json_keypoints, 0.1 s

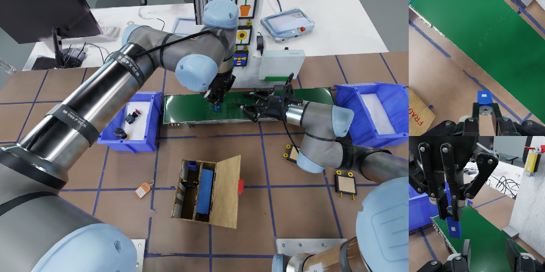R 582 -133 240, 53 75 -38, 82 -58 0, 44. L 578 -47 249, 0 0 -100, 68 -73 -1, 18. Camera 183 -26 814, 41 5 -91, -1 -100 -6
{"right": {"points": [518.2, -223.3, 285.9, 555.9, -114.4, 239.8, 608.4, -151.3, 240.1]}, "left": {"points": [578.4, -47.8, 369.0, 590.9, -61.2, 248.9, 565.1, -33.2, 249.1]}}

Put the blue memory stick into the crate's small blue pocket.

{"right": {"points": [520.0, -221.2, 284.6, 558.3, -112.4, 238.4, 611.0, -150.0, 238.7]}, "left": {"points": [487.4, -0.3, 370.8, 491.9, -12.0, 250.7, 482.6, 12.6, 250.9]}}
